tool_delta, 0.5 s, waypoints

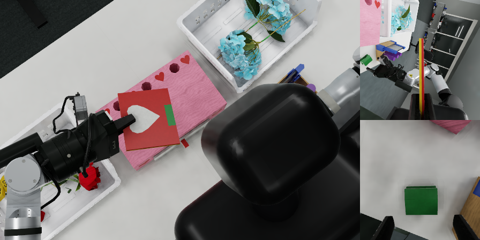R 222 1287 182, -16 98 7, 45 1 89, 80. L -111 946 178, 81 29 51, 9 -92 38, 5. Camera 1354, 0 98 19, 100 0 0

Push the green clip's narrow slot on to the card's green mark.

R494498546499501501499 L500500500500500500495
